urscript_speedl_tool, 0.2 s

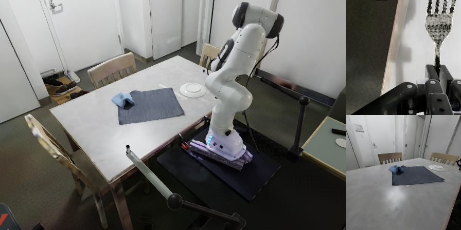R 335 927 1321, 0 100 0, -81 0 58, 8. Camera 978, 0 65 76, 100 0 0

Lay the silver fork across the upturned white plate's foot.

speedl(in_tool([-0.036, 0.115, -0.025, 0.00, 0.00, 0.13]), a=5)
rq_move(255)
